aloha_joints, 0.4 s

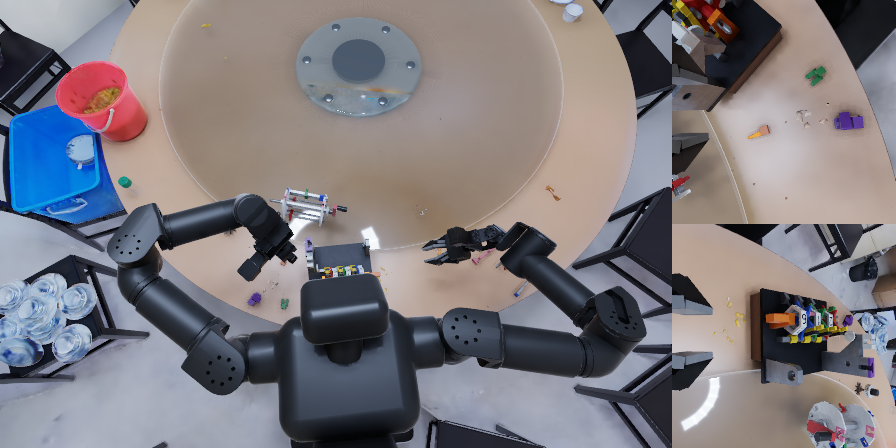R joints -83 -103 112 -121 -34 -8 56, 250 -292 202, -1 72 -69, 100 0 -1, 33. L joints -106 48 -112 -121 -33 -60 -56, 292 153 217, 4 -3 -100, 72 69 1, 43. Camera 10 4 1258, 33 -1 -94, -9 -100 -2
[-1.844, 0.845, -1.957, -2.116, -0.569, -1.049, -0.975, 0.41, -1.454, -1.802, 1.960, -2.106, -0.601, -0.137, 0.974, 0.31]

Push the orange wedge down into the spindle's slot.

[-1.736, 0.874, -1.987, -2.053, -0.684, -0.993, -0.929, 0.40, -1.483, -1.849, 1.857, -2.165, -0.562, -0.006, 1.049, 0.32]
